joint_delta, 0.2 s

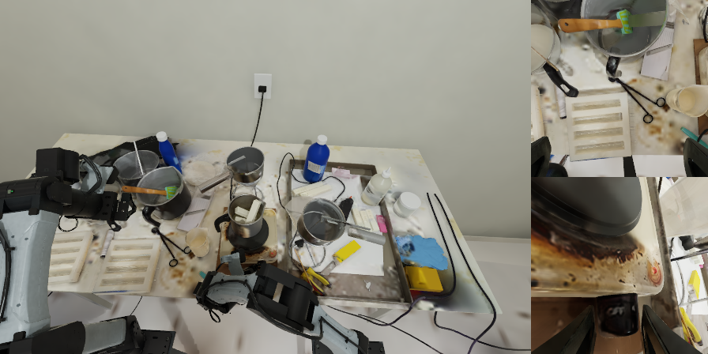R joints 73 134 87 -74 57 70, 232 -36 31, 72 -51 -46, -1 -68 73, 38. L joints 14 77 98 -84 7 12, 274 355 307, 47 -1 -88, 0 -100 1, 98. Camera -65 -50 869, 64 1 -77, 4 -100 2

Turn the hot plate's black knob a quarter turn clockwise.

R499500498504500486495
